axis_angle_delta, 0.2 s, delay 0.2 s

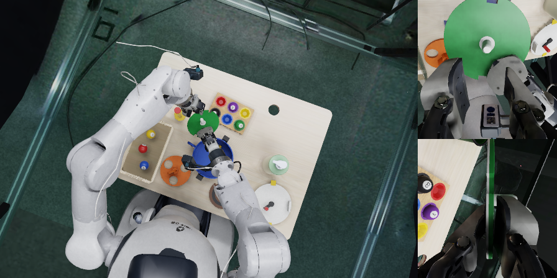R 456 48 245, 61 62 -50, 36 35 86, 6. L 506 93 305, -8 -34 -94, 13 -93 33, 34. Camera 334 -13 1535, 8 3 -100, 34 -94 0

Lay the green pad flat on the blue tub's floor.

right position: 0.0 0.1 0.0; gripper: 0.0
left position: -0.7 -1.1 -2.6; gripper: 3.5
